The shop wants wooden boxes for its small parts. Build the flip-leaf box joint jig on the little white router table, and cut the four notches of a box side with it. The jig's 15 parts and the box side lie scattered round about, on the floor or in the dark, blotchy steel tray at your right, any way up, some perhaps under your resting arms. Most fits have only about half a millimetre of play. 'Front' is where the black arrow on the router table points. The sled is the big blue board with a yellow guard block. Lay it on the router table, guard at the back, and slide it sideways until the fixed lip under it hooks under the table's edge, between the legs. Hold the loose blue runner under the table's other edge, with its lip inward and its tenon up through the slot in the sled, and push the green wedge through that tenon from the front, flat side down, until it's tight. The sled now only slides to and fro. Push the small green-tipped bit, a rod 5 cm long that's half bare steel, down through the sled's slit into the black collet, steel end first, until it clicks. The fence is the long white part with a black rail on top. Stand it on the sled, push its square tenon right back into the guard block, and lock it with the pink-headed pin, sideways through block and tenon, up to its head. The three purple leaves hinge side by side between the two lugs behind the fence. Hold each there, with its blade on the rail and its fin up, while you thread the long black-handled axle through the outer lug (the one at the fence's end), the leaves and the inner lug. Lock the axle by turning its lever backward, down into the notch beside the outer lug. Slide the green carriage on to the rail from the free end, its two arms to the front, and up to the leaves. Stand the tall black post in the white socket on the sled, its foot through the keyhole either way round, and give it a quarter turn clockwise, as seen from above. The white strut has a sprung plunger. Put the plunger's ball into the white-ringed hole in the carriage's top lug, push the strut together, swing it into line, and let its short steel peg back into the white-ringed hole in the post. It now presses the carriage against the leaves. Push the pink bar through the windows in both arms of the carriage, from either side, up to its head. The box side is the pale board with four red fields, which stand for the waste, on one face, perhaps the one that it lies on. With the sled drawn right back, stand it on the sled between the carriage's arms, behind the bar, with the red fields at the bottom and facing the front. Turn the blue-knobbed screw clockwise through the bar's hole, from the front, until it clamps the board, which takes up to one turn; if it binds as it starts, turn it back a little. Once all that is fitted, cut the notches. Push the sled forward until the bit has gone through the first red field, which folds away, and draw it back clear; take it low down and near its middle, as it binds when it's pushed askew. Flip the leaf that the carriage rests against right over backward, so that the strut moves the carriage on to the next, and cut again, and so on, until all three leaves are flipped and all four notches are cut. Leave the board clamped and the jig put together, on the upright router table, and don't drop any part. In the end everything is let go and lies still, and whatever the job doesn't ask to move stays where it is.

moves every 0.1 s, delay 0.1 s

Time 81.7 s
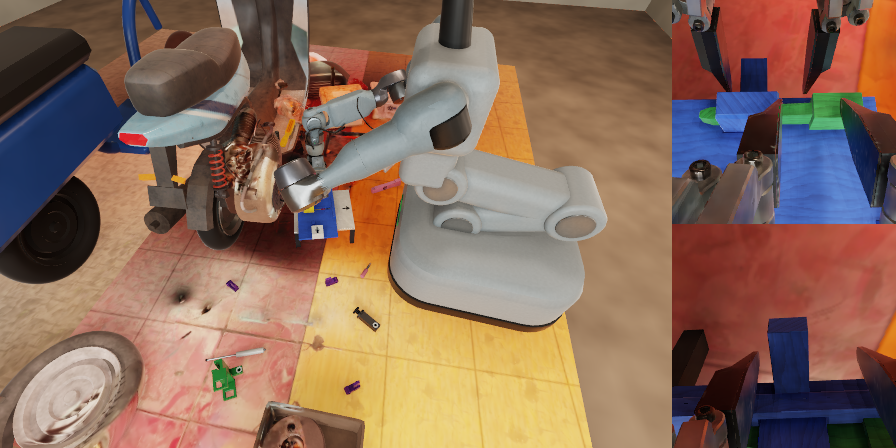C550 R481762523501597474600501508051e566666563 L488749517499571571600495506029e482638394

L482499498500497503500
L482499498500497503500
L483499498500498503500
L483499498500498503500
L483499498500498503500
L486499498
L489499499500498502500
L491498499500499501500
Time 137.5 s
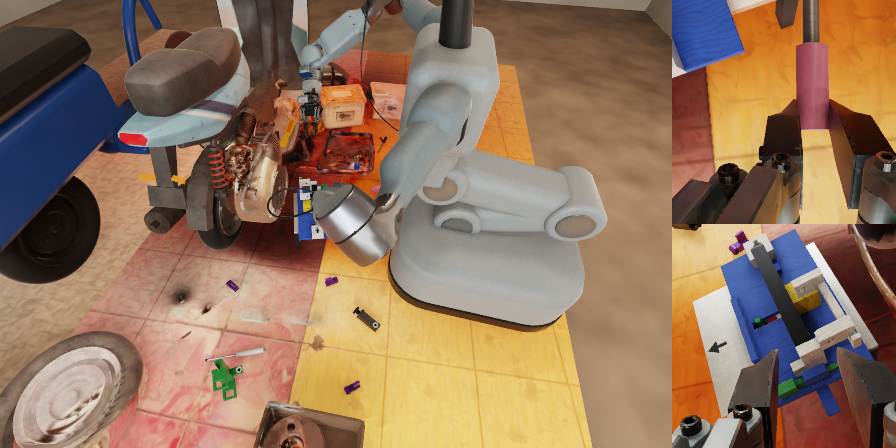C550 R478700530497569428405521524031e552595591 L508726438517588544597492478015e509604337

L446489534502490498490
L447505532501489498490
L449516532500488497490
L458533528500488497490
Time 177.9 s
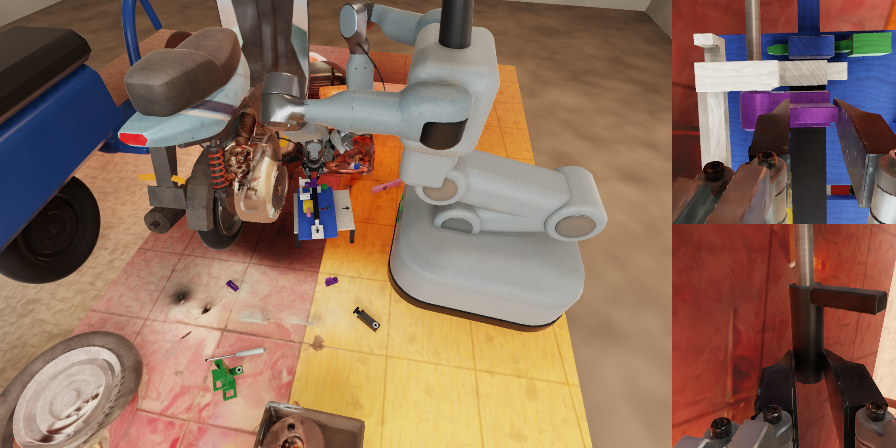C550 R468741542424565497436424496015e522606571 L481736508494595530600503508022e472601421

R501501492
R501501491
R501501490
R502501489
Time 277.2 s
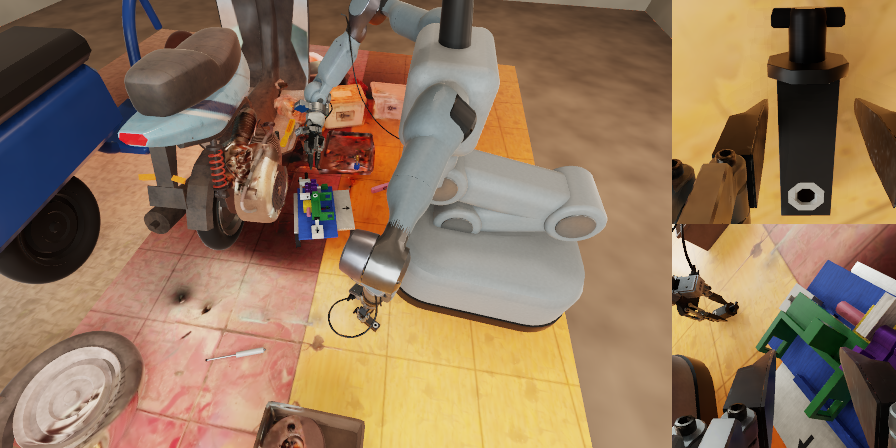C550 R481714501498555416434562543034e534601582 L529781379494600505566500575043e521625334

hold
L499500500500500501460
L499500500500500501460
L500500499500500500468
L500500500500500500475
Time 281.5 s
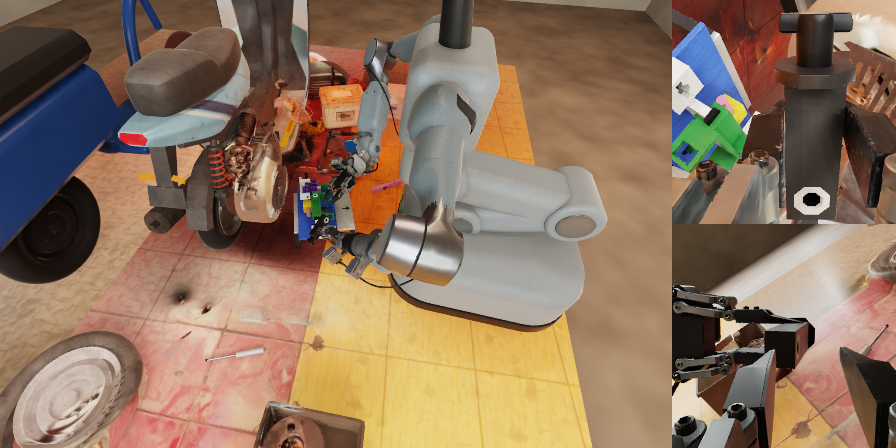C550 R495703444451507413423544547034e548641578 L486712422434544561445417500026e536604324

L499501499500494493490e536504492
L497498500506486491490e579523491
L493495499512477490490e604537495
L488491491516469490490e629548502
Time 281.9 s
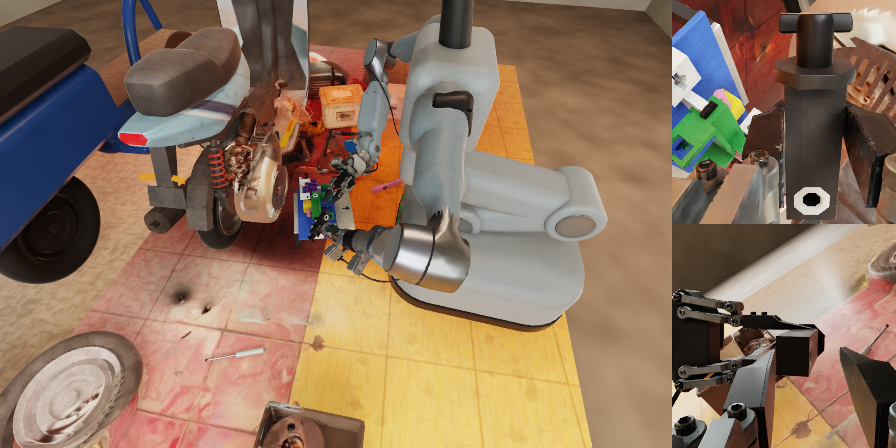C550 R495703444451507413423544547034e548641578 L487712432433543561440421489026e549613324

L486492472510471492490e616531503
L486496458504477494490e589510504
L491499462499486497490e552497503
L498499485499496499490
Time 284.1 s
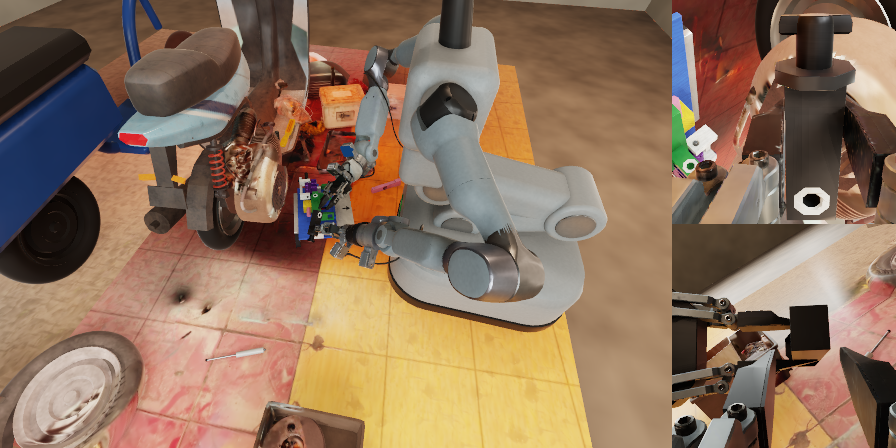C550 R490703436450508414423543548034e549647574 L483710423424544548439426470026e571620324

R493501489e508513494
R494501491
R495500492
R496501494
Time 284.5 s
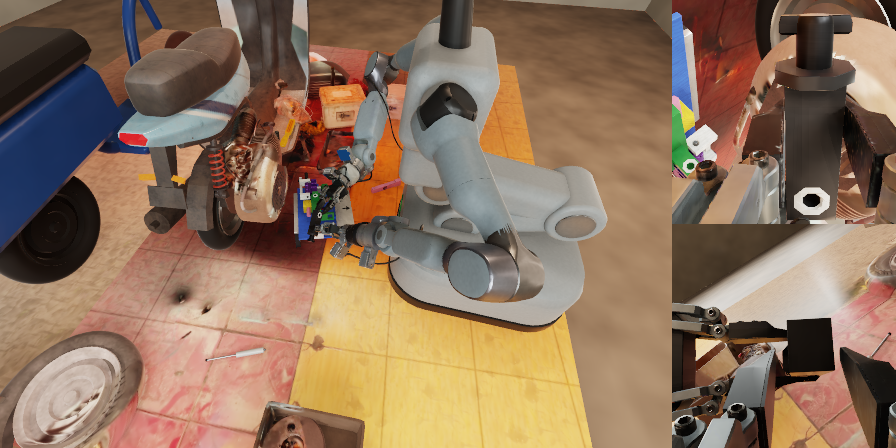C550 R488703431450508414424543548034e549651571 L483710423424544548439426470026e571620324

R496501495
R496501495e506507497
R496501495e507508497
R497500495
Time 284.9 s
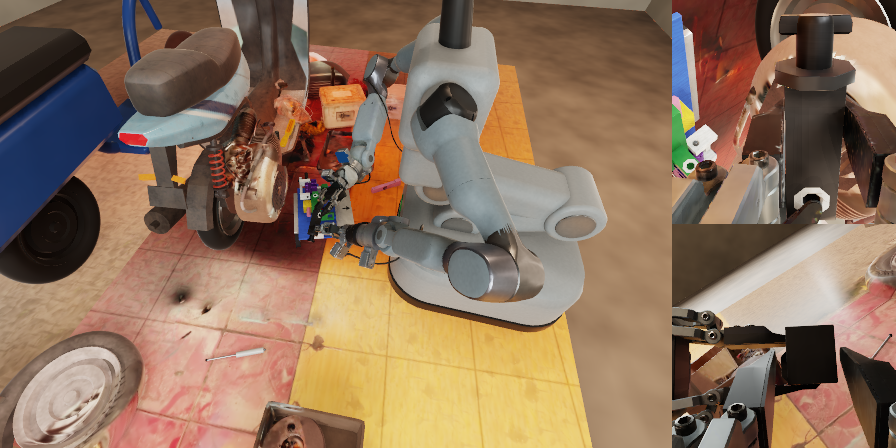C550 R486704430450508414424543548034e549653570 L483710423424544548439426470026e571620324

R498499497
hold
hold
hold
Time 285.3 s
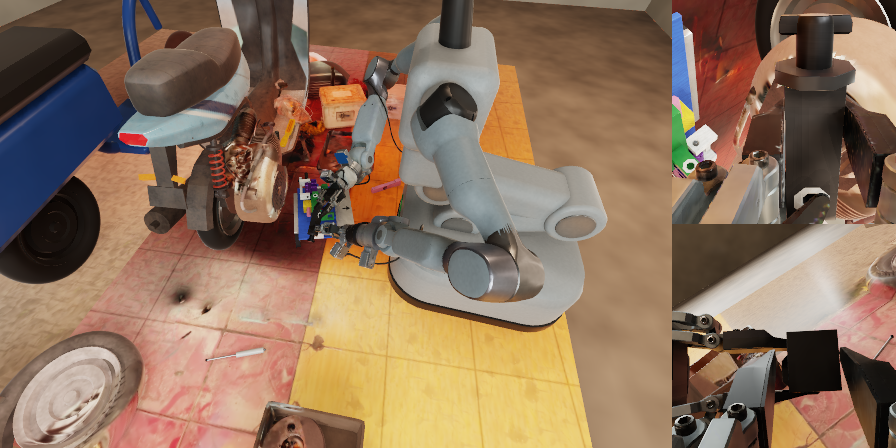C550 R486703429450508414424543548034e549654569 L483710423424544548439426470026e571620324

hold
R500500500501500500466
R500500500501500500466
R500499500500500500478
R500499500500500500479
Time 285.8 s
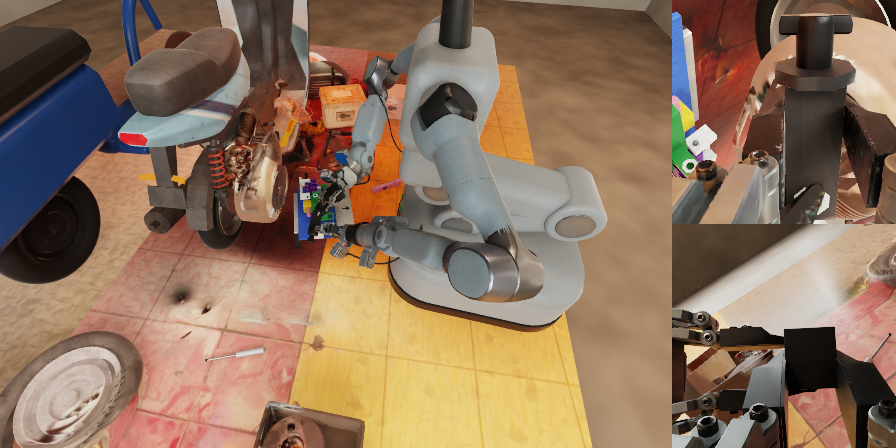C550 R486704429450509414424543549022e549654569 L483710423424544548439426470026e571620324

R500499500500500500479
R500499500500500500479
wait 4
L500501499499500500514
L500501500500500500512
L500500500500500500510
hold
hold
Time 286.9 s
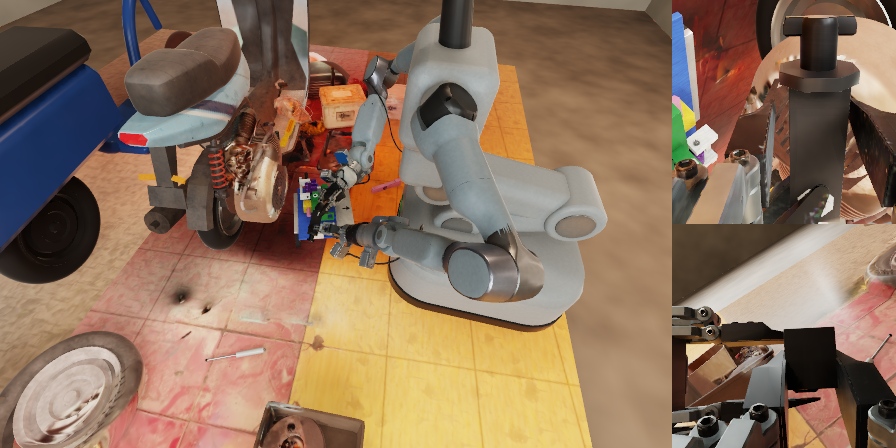C550 R486703429450509414424543549022e549654569 L484710423424544548439426471036e571619324

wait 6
L507497496
L513493492
L515494492e520487501
L509497496e531498505
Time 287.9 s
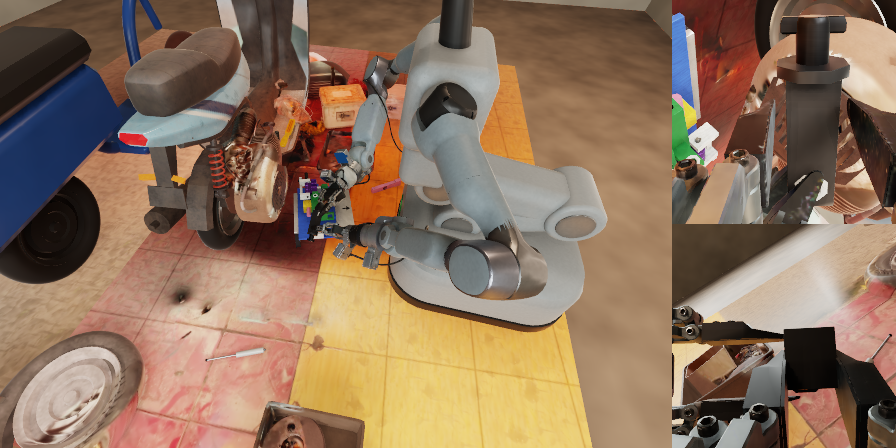C550 R486703429450509414424543549022e549654569 L487708421424544548439426471036e572615323

L506497494
L505495496
L507496497e525498506
L506497497e533501510
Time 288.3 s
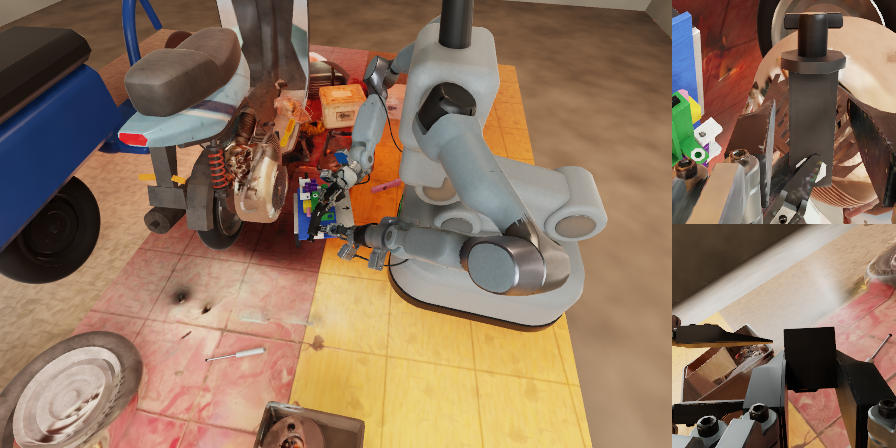C550 R486704429450509414424543549022e549654569 L490707420424544548439426471036e580613325

L504497495
L504497496
L505497497e524500509
L504498497e530503512
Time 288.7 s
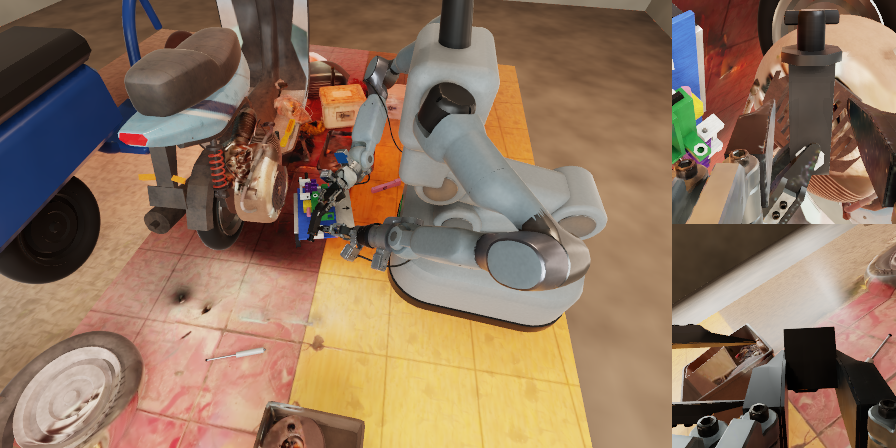C550 R486704429450509414424543549022e549654569 L492706419424544548439426471036e588613327

L501498497
hold
hold
hold
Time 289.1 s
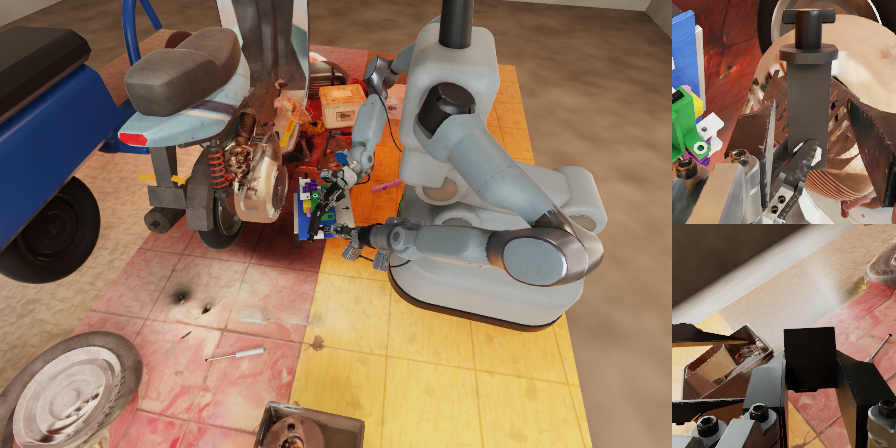C550 R486704429450509414424543549022e547651570 L492706418424544547439426471036e595612330

hold
R501502503510492502490 L509497496
R501504507520484504490 L517494492499501500500
R497501515523481505490 L527507493497503499500e518486507
R499503519523481505490 L532520498496505499500e518496509
R499508524524481505490 L530534501496504498500
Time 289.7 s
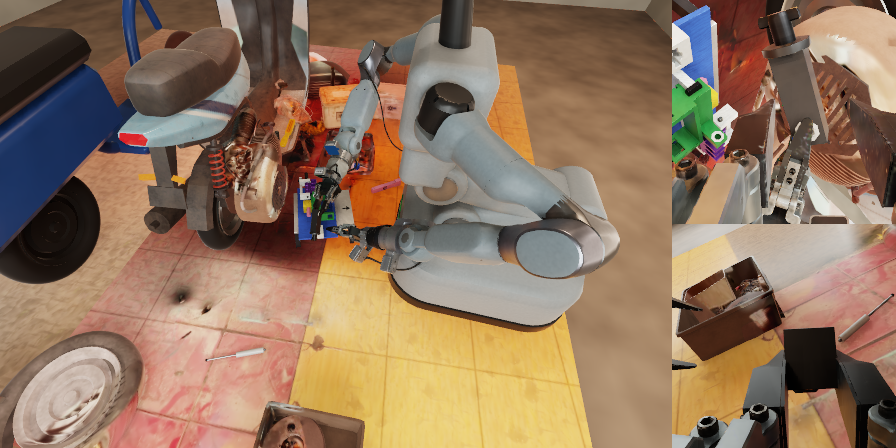C550 R486707434471535411411525539022e540638574 L502707416426545550438425476036e598610331

R499510527524481505490 L526539506497504498500
R498513528523481505490 L520540509496506498500
R498517528524481505490 L518540510495507497500
R497521527525482505490 L509524506497504498500
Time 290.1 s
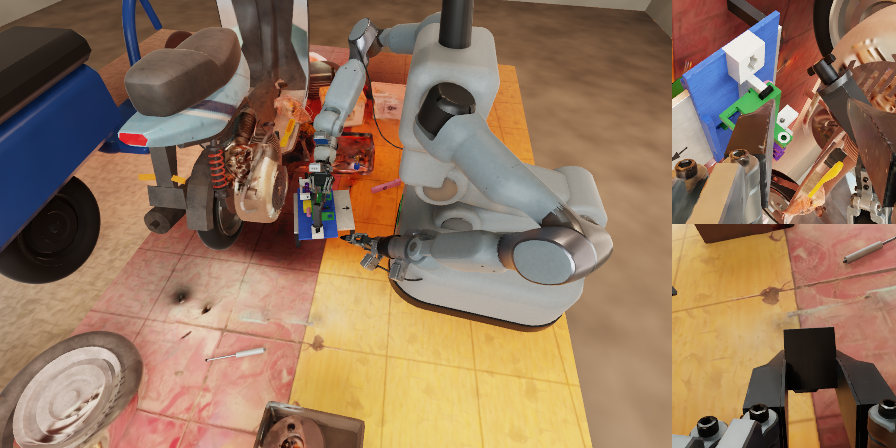C550 R486713446492563423402508518022e530623574 L511723420432551553434426486036e599615332

R497522524524482504490 L502508501
R498521517520484503490
R496519512517487503490e471477472
R498517507512492502490e479486477
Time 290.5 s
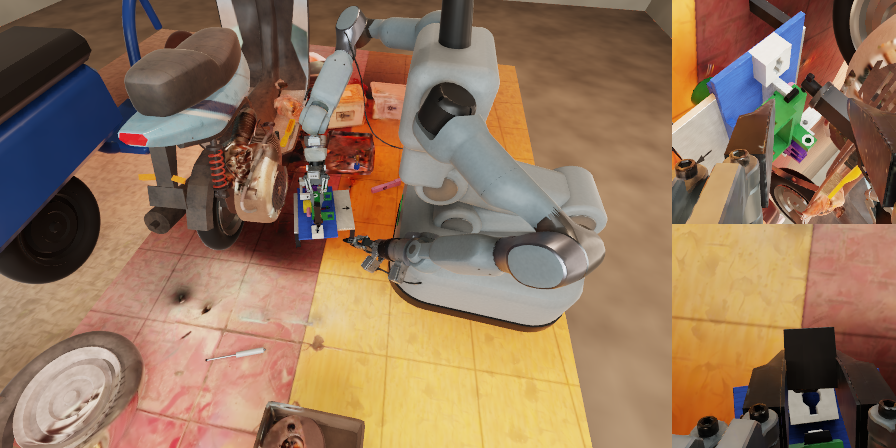C550 R486722452504583444400501496022e519613566 L511725420433551553434426487036e598618332

R498516505508495502490
R500515505504498501490
R501512503
R501508502
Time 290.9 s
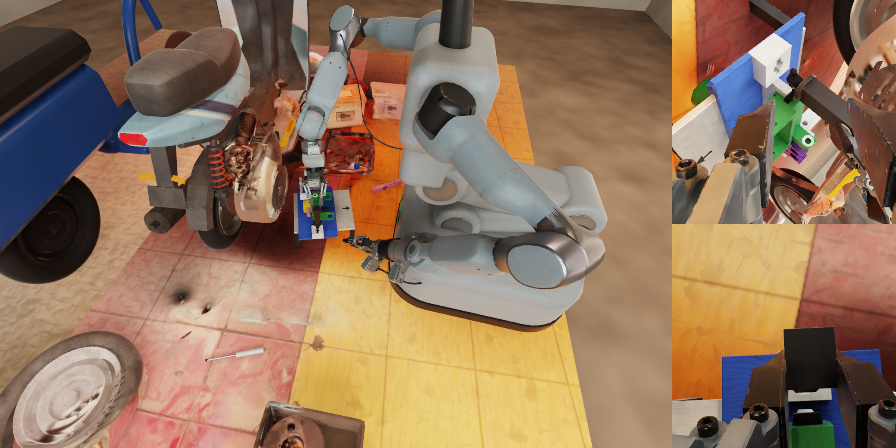C550 R486727453504586450400500491022e514611560 L511725420433551553434426487036e598618332

R501503501
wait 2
R500503500
R499505500
R499507501501500501490
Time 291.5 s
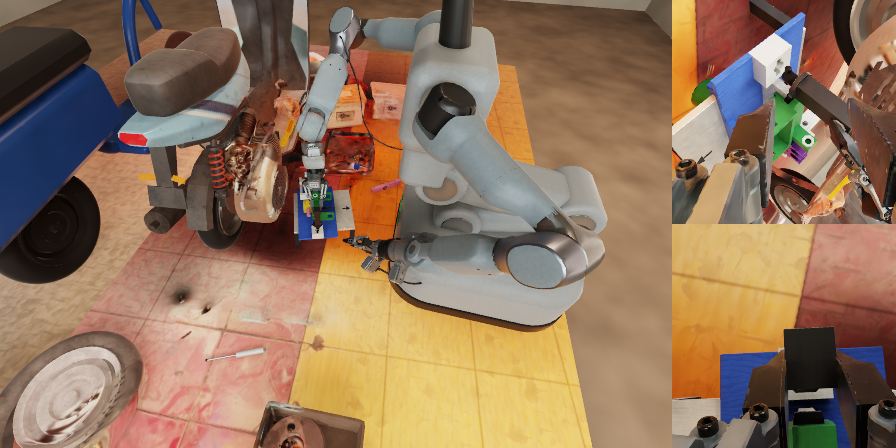C550 R485728453504586450400500491022e514612560 L511725420433551553434426487036e598618332

R499507501
R501505501
R500502501
hold
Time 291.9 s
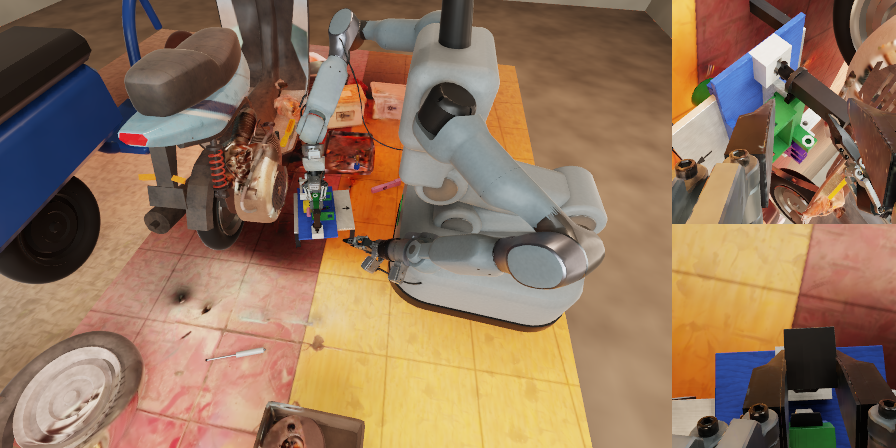C550 R485730453503587450400499491022e513613559 L511725420433551553434426487036e598618332

hold
R500502501
R500503501
R501504501
R501504500
R501503500
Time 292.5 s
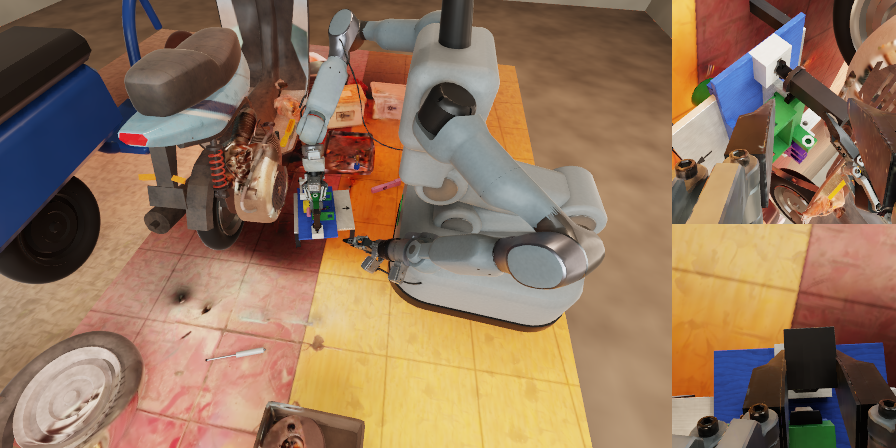C550 R485731454503587450400499492022e513614559 L511725420433551553434426487036e598618332

R500503500
R500503500
R500504500
R500503500
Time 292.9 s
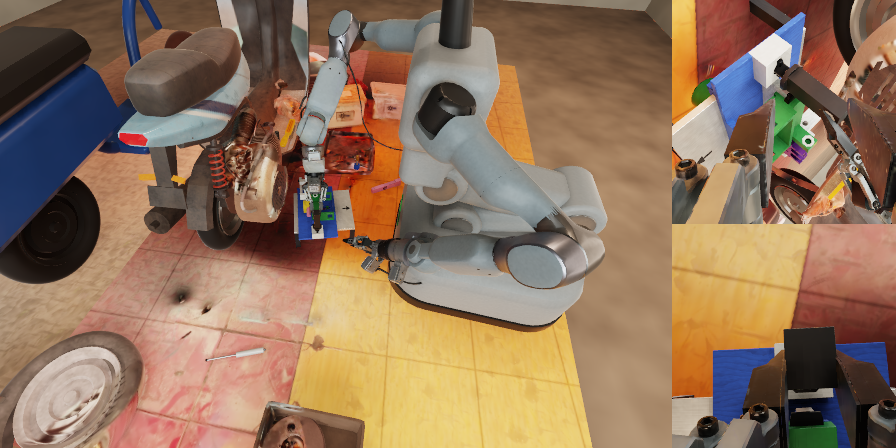C550 R485732454503587450400499492022e513614559 L511725420433551553434426487036e598618332

R500503500
R500504500
R501505500
R501505500
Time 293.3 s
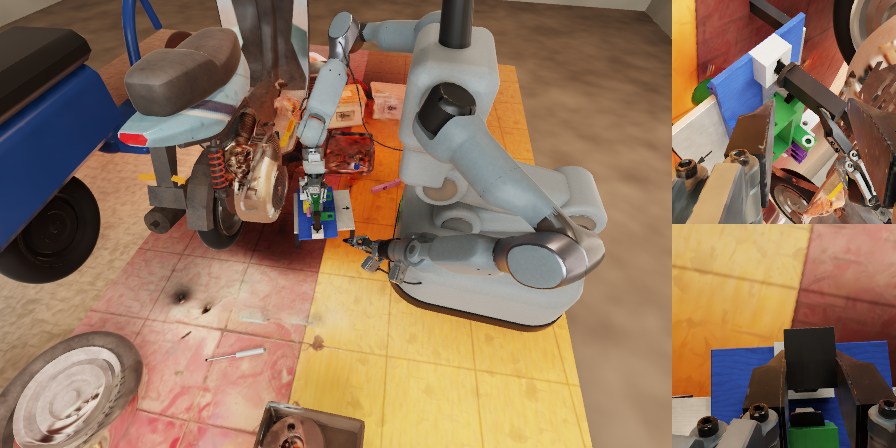C550 R485733454503587450400499492022e513615558 L511725420433551553434426487036e598618332

R501505501
R500504501
R500504500
R501504500
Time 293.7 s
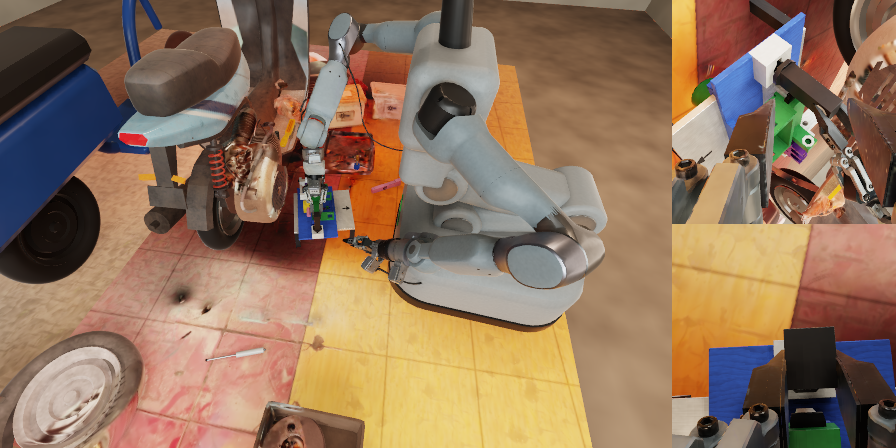C550 R485735454503587450400499492022e513616558 L511725420433551553434426487036e598618332

R501504501
R501503501
R501503501
R501504501e503507501
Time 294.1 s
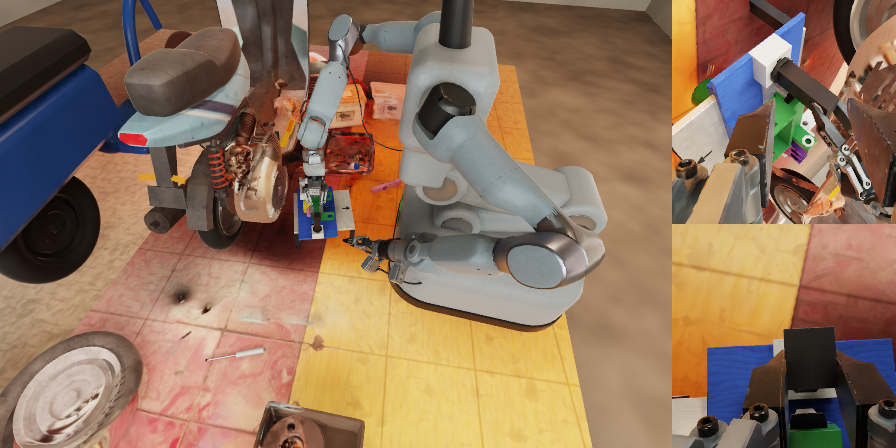C550 R485736454503587450400499492022e513617558 L511725420433551553434426487036e598618332

R501504501e503507501
R501504501
R500500500
hold
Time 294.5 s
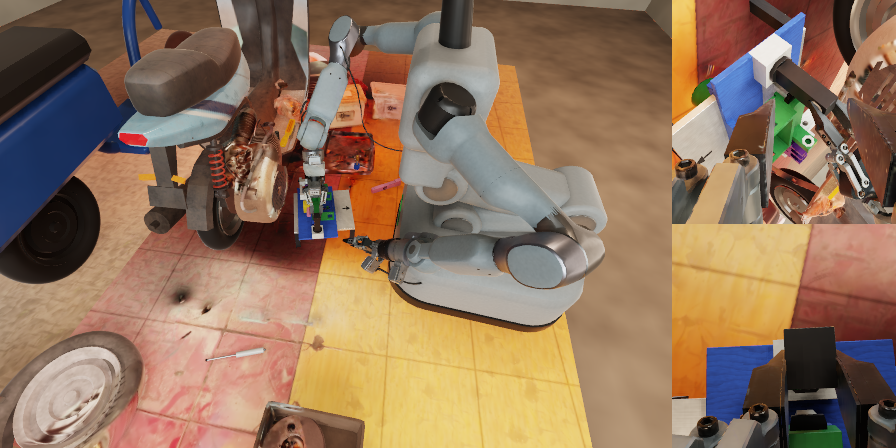C550 R485736454503587450400499491022e516621560 L511725420433551553434426487036e598618332

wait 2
R500501500500519500490
R499501500500539499490
R500500499499545500490
R501500499500545501490e527540509
R501500500500545501490e519539496
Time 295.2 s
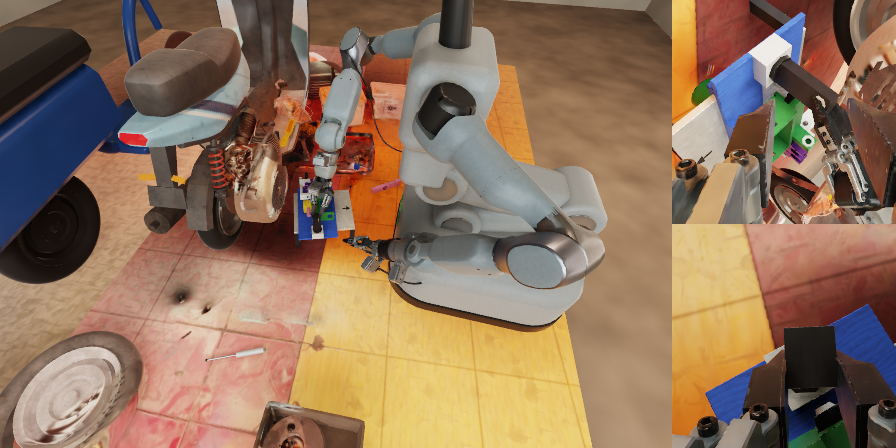C550 R484736453475587457414500550022e526634564 L511725420433551553434426487036e598618332

R501501501500546501490
R501501502499549500490
R501501502499550500490
R501501500499528499490e503527474
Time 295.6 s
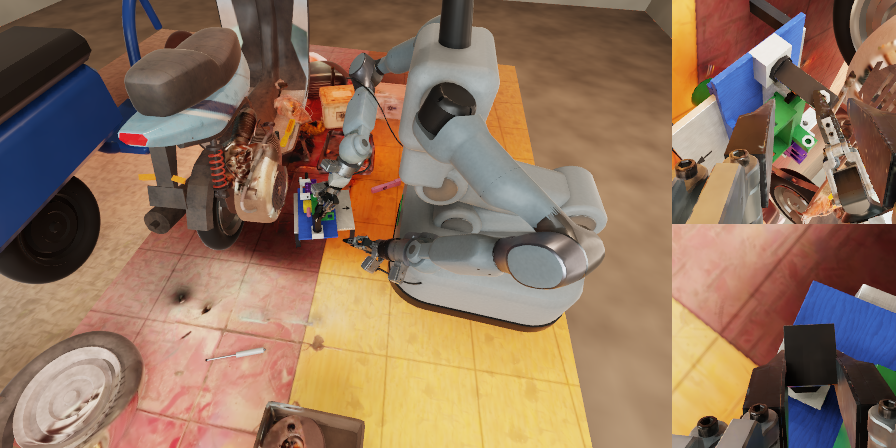C550 R484736454452586482465500594022e533650559 L511725420433551553434426487036e598618332

R501501499499507499490e494501492
hold
hold
R500500500500504500490
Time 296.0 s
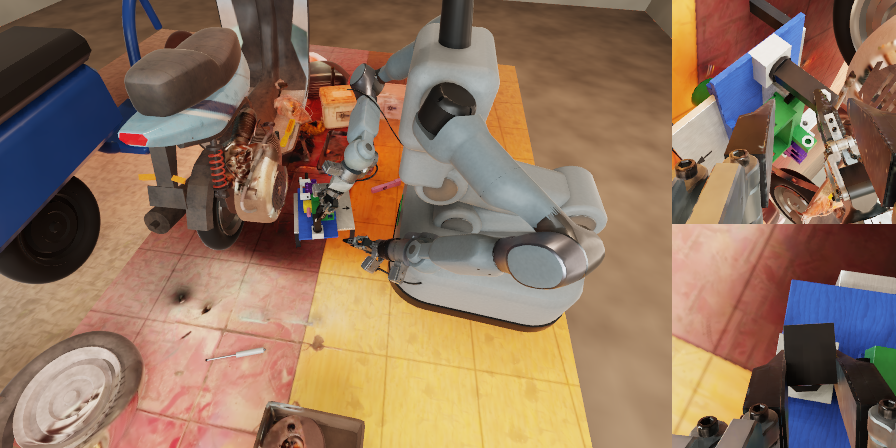C550 R484736454452586485470500596022e534656553 L511725420433551553434426487036e598618332

R500500501500508500490
R499500500500510500490
R499501500500510500490
R499501501500510500490
